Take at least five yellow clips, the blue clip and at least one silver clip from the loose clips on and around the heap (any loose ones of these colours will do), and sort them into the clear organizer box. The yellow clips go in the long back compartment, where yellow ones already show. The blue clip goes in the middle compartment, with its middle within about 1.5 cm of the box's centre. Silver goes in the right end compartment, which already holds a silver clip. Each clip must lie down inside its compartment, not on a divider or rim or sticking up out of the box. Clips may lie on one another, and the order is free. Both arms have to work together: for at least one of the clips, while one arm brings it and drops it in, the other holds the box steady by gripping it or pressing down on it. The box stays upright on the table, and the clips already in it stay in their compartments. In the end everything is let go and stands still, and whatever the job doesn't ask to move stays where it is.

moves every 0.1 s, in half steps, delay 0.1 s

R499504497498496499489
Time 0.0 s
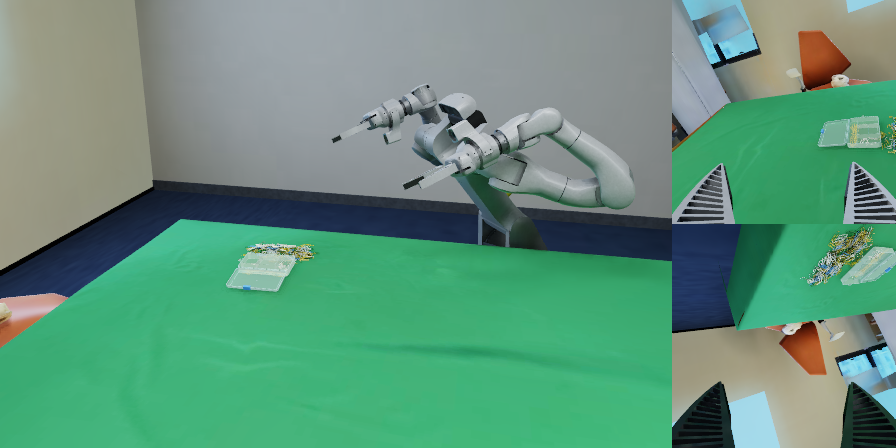C520 R499623774412535468522469407119e590653854 L548624638412536469480530593119e693629668

R496508492498492499489
R492518487495484496482e526520488
R490526479493478495489e525528484
R484546473491468490482
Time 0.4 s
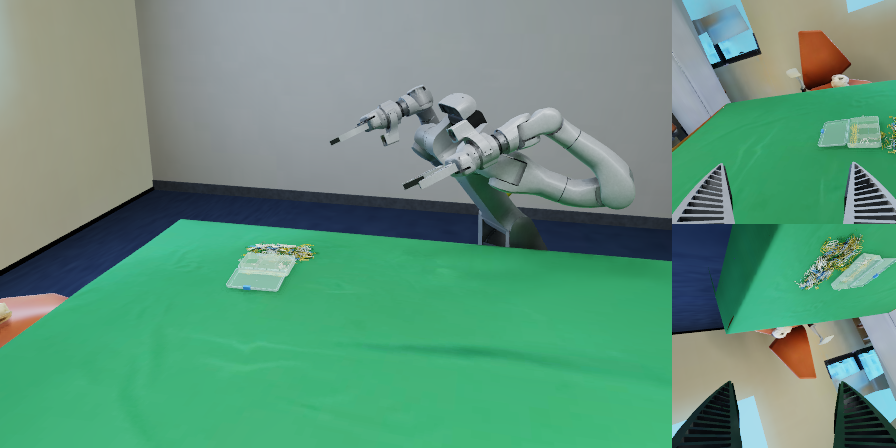C520 R498625771415535460529467410098e591656852 L548624638412536469480530593119e693629668

R479552463489462490489
R470550453488458491483
R464548442488456493489
R456544435487458495482
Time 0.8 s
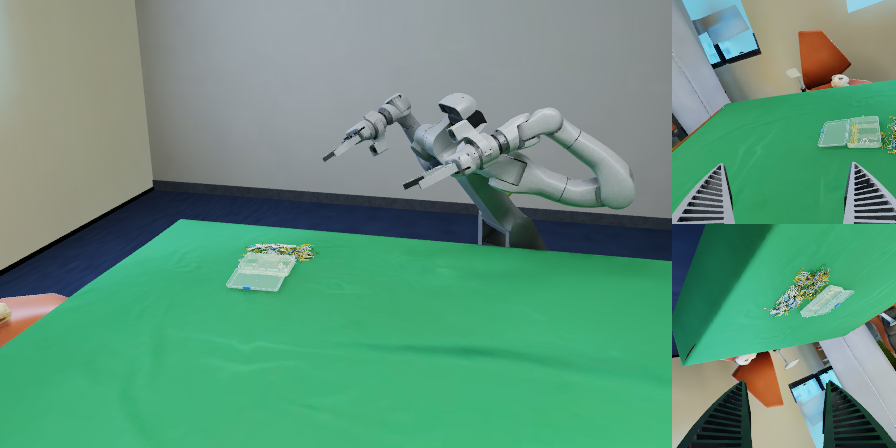C520 R493637762433537436548457424074e583666847 L548624638412536469480530593119e693629668

R451538431487462495489
R445530429489470494483e406514478
R439524427493474495489e412496485
R437522426496478494483
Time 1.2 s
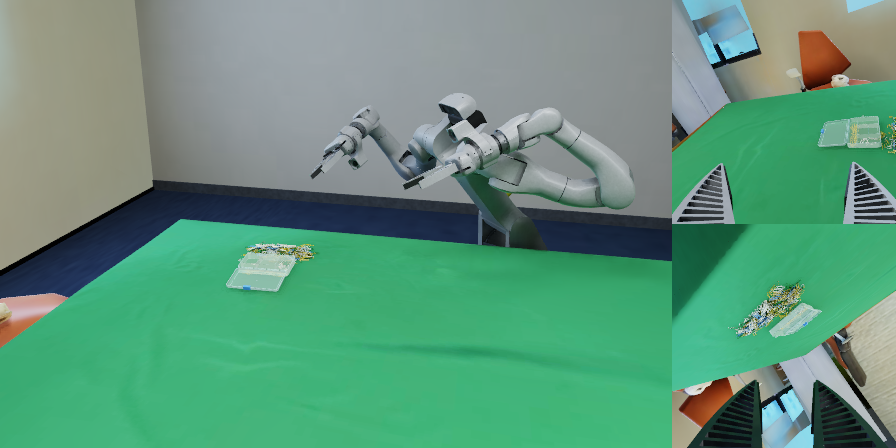C520 R482647748453535419562448441050e565672842 L548624638412536469480530593119e693629668

R435518427498480493489
R430514430500484494483
R425510430503486492489
R425506432505488491484e420402516
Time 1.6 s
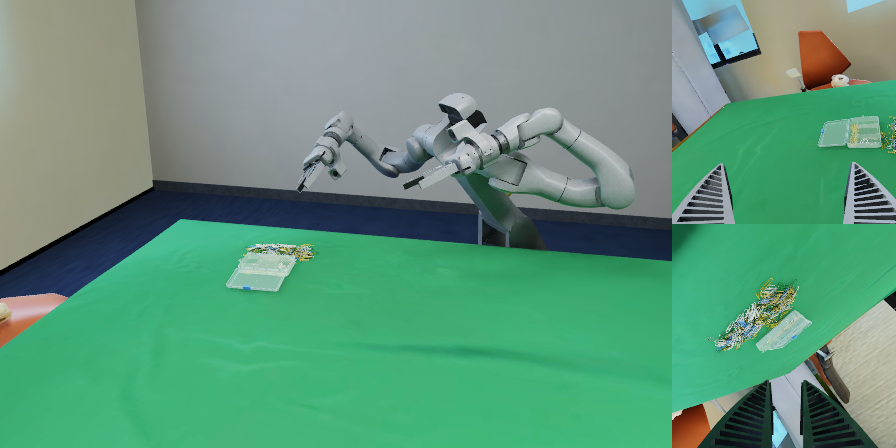C520 R471655732468537413566443451026e548666840 L548624638412536469480530593119e693629668

R421504437507492492490e423374519
R424508445512494490495
R426500452516496491500
R422484463517498495500e382480427
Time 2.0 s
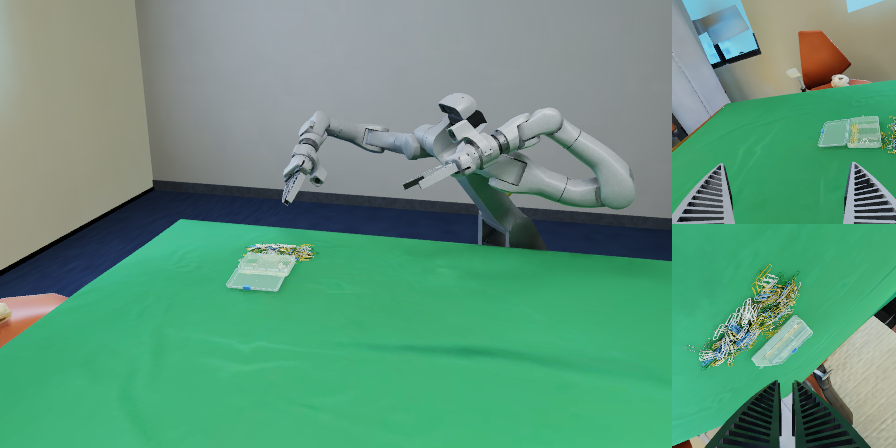C520 R459662719479545413562438453012e533647841 L548624638412536469480530593119e693629668

R425472447515496493500e361524386
R434470429521492489500e345506359
R441470421527490484500e342468345
R448468426537494481500e359426349
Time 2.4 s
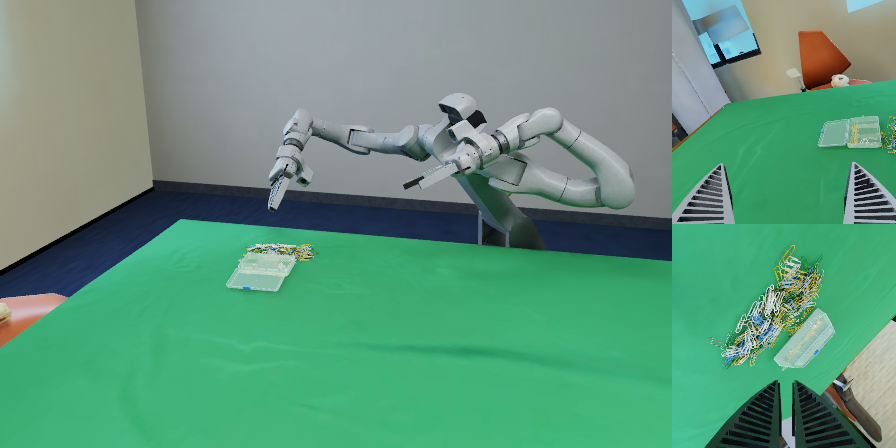C520 R448666716482555418555437445012e518645830 L548624638412536469480530593119e693629668

R452466440541500481500e379398358
R454464458544508484500e411386381
R457462472543516488500e438386401
R466458477537522492500
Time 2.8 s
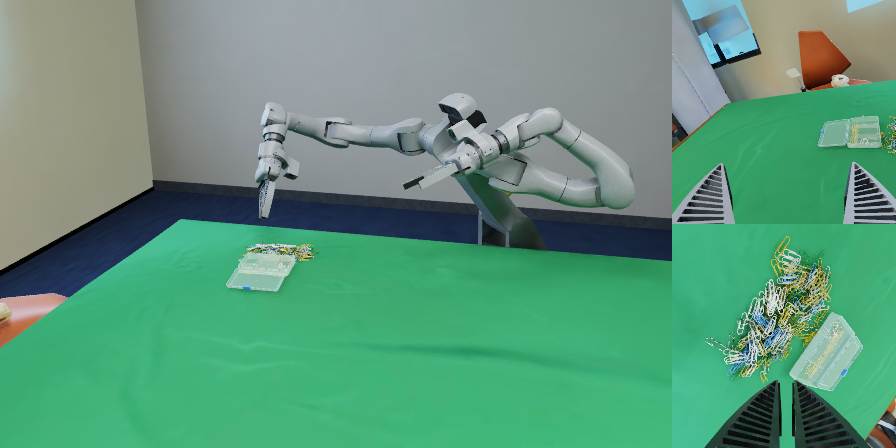C520 R442669709492578437543446428012e500633808 L548624638412536469480530593119e693629668

R478474479535524491500
R486486480534526493500
R490492479533528497500e495412449
R493486478531532503500
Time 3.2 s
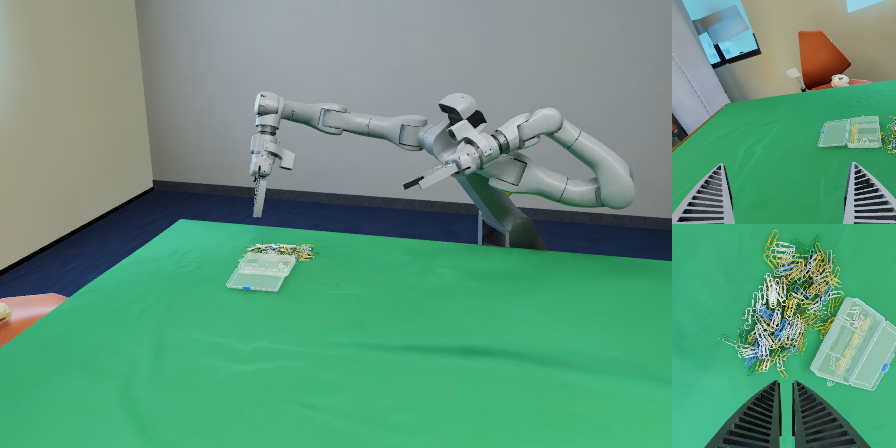C520 R439669707489592462525466409012e495618794 L548624638412536469480530593119e693629668

R490474475530534506500
R499480474529532508500
R497480473528532510500
R501480475523526508500
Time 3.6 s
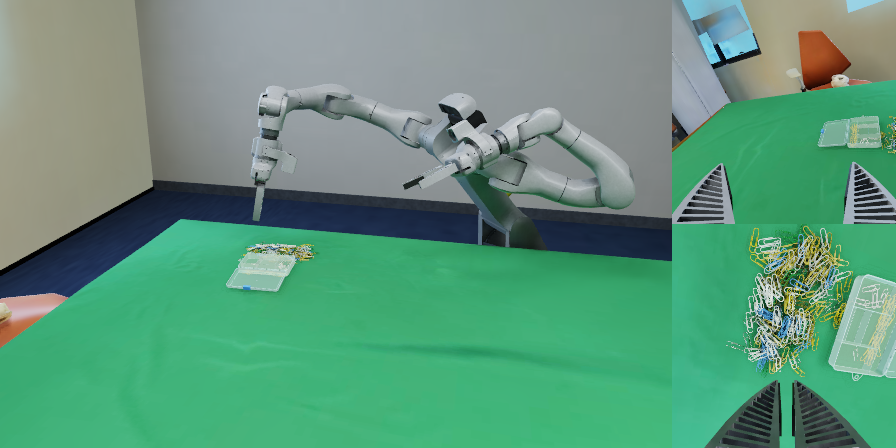C520 R438670704482597487503487401012e496601784 L548624638412536469480530593119e693629668

R497480478520522509500
R497484484512514507500
R498486487509508505500
R498492495503504503500
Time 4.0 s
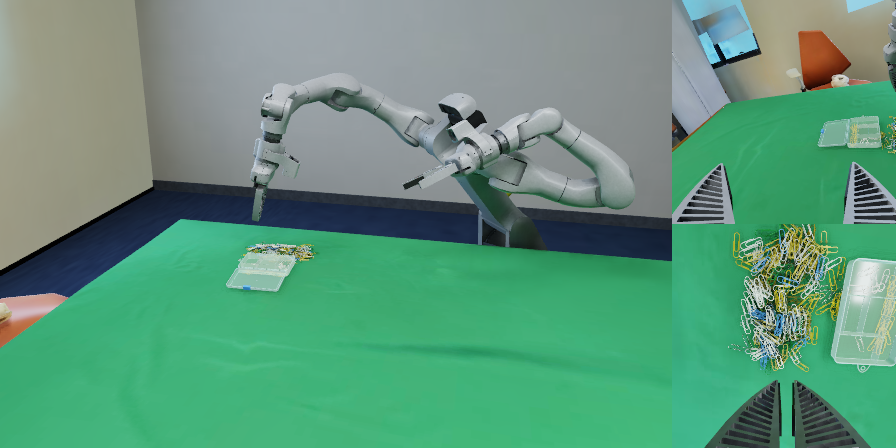C520 R439668701477597501490499401012e500591772 L548624638412536469480530593119e693629668

R499494497
hold
hold
hold
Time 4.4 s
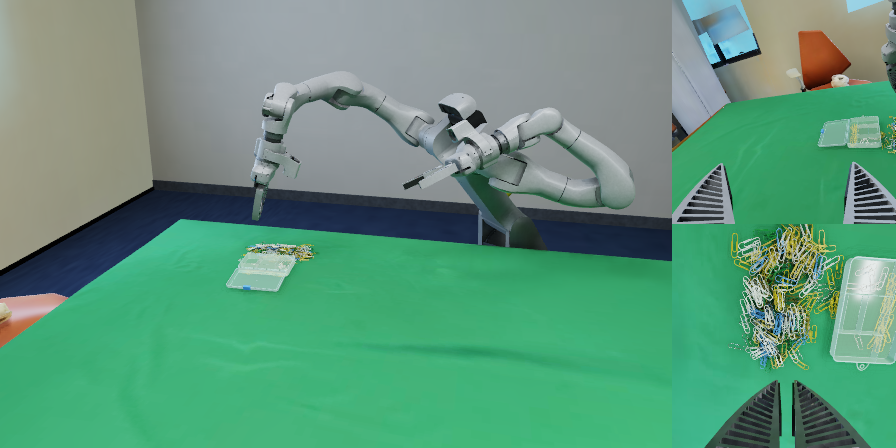C520 R439667701476597502489500401012e501589770 L548624638412536469480530593119e693629668

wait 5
R501504503500494500500
R501506504500488500500
R498514516499472502500
R498520523499460504500e506474547
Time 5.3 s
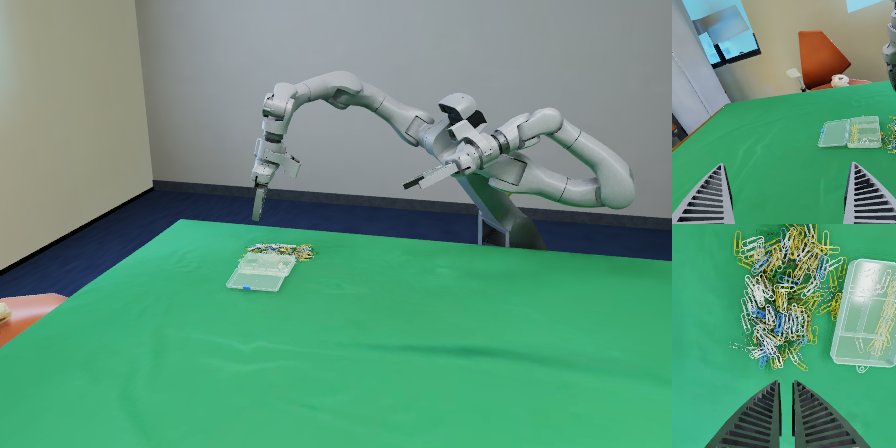C520 R439668701476597500495499400012e501589773 L548624638412536469480530593119e693629668

R501528532498446506500e507476562
R504524531497436508500
R509532535496434505500
R510534536497434503500
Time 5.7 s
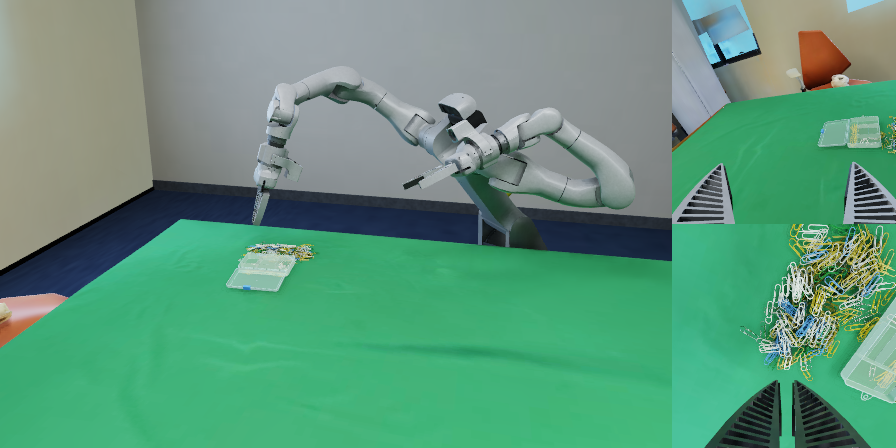C520 R437674707473596489533498406012e501587784 L548624638412536469480530593119e693629668

R514534533495434502500
R516544538497434501500e483578560
R517550540497434501500e484586556
R517560547498434499500e493576559
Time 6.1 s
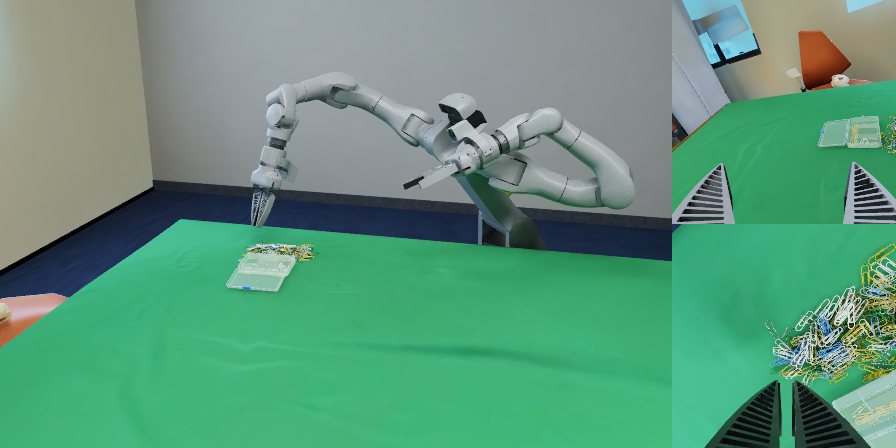C520 R437678711476594475571499430012e499595795 L548624638412536469480530593119e693629668

R517556542498436499500e502556558
R516550538497436501500e507542556
R516538527499448502500e509526546
R515528516499462502500e508514531
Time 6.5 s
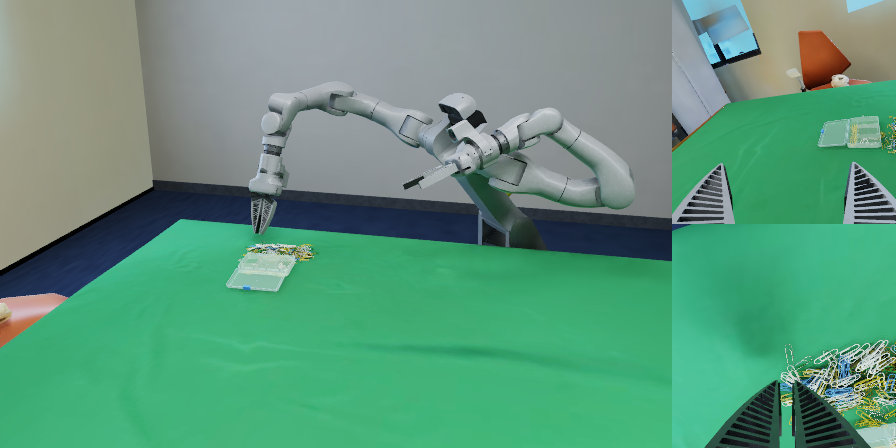C520 R438686717485593467591500458012e499603803 L548624638412536469480530593119e693629668

R511518506499484497500
hold
R493498502
R495500502
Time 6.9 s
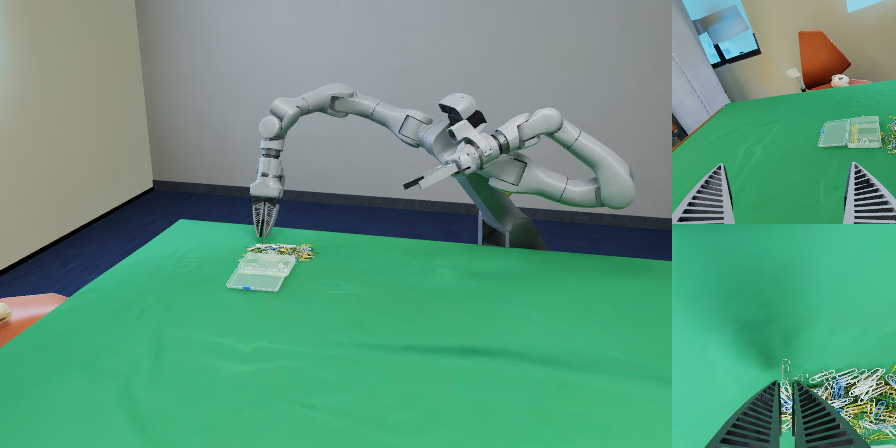C520 R441689718490593464595499469012e500605807 L548624638412536469480530593119e693629668

R495500502
hold
hold
hold
hold
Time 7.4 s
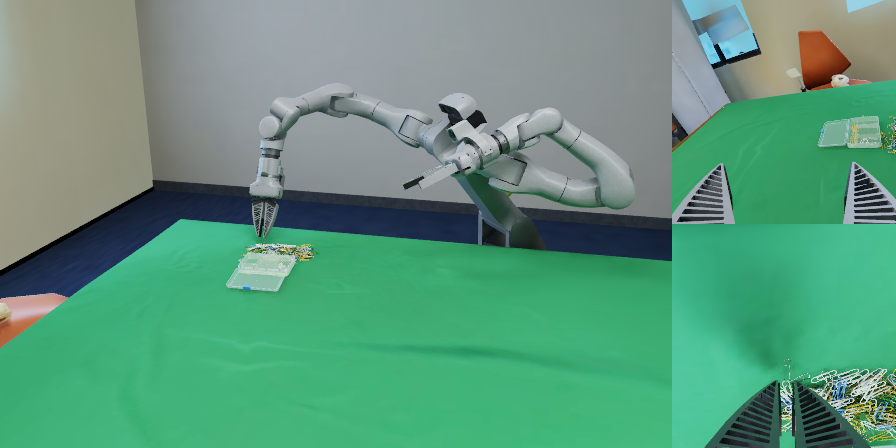C520 R440689718489593465595499469012e500605806 L548624638412536469480530593119e693629668

hold
R502504501500504500500
R501508503500506500500
R506510500
R509512499
R510510497
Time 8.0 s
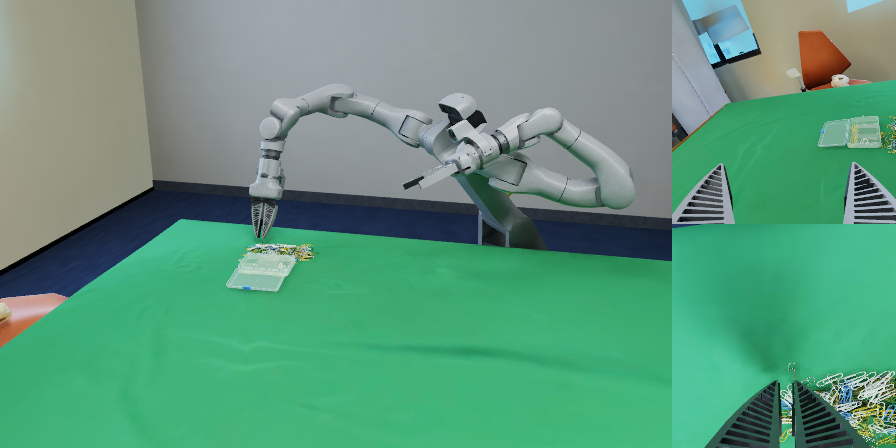C520 R439691719487593466594500467012e500605807 L548624638412536469480530593119e693629668

R508510496
R506508494e504492501
R506506494e504488501
R500496494
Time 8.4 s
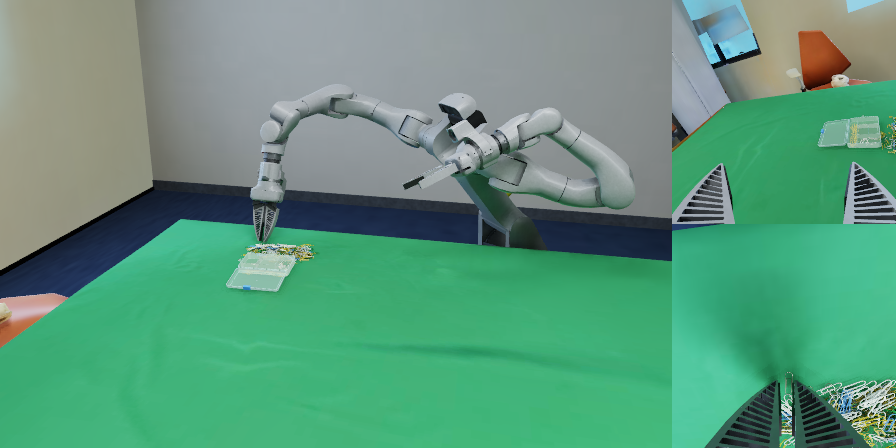C520 R440693720489593466594499467012e500606807 L548624638412536469480530593119e693629668

R500496494
R501500496
R503502497
R503504497
R503504499
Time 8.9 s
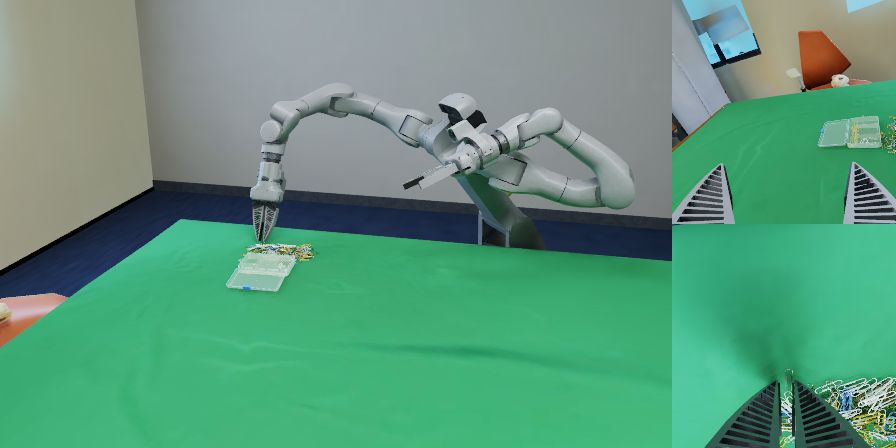C520 R440693719488593465594500467012e500605807 L548624638412536469480530593119e693629668

R503504499
R503506499
R504506499
R504506499
R504504499
R504504499
R504504499
R504504499
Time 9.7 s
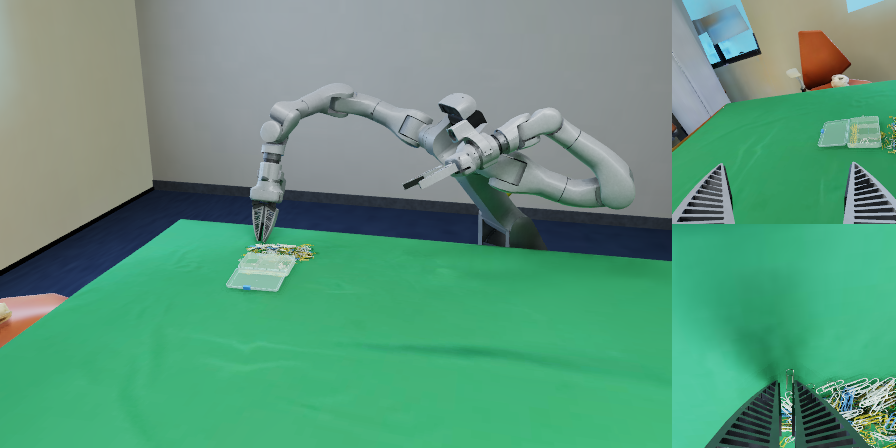C520 R440693719488593465594500467012e500605807 L548624638412536469480530593119e693629668

hold
hold
R500502500
R500504500
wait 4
R500504500
R500506500
R500506500
R500506500
R500506500
R500506500
R500506500
R500506500
R500506500
R500506500
R500506500
R500506500
R500506500
R500506500
R500506500
R500506500502500501487
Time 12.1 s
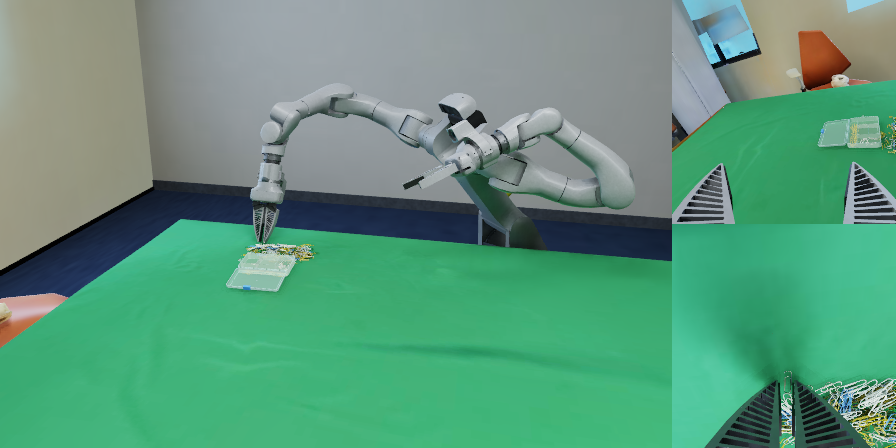C520 R440694719488593465594499467012e500605807 L548624638412536469480530593119e693629668

R500506500502500501487
R504504501
R504502501
R504504501
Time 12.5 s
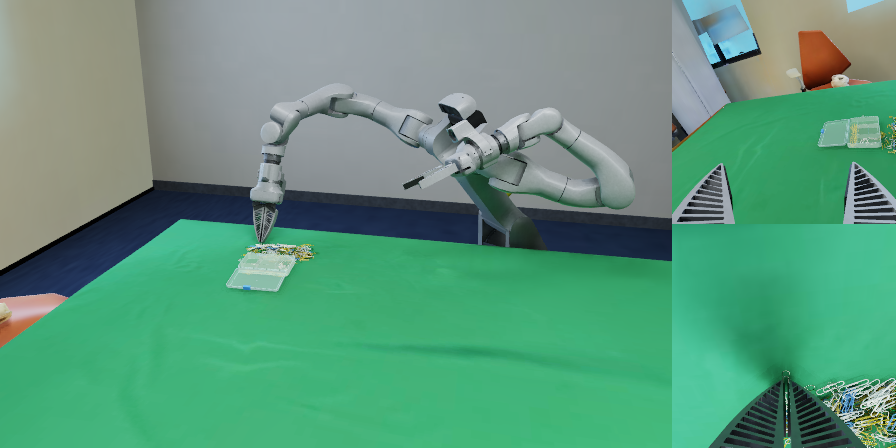C520 R440694719488593465594500467003e500605807 L548624638412536469480530593119e693629668

R504502501
R505500504
R504500506
R506498506
R505496508
R505496510
R504486508
R500476506
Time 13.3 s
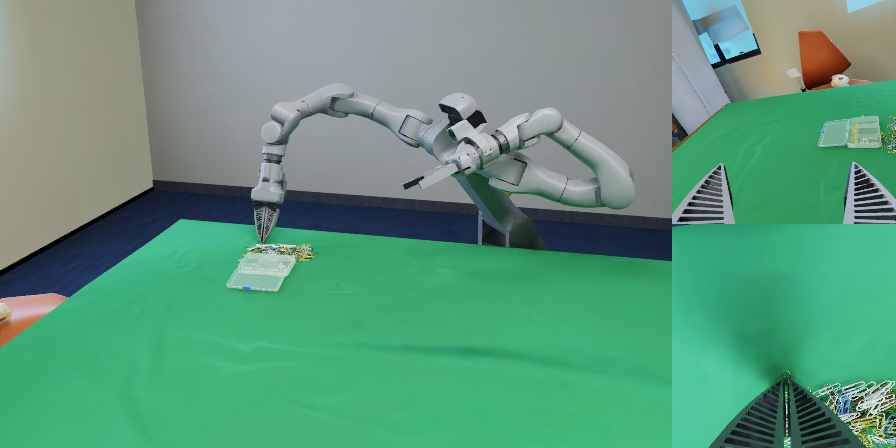C520 R441694719488593465594499467003e501605808 L548624638412536469480530593119e693629668

R497466503
R495462502
R494468500
R494474500
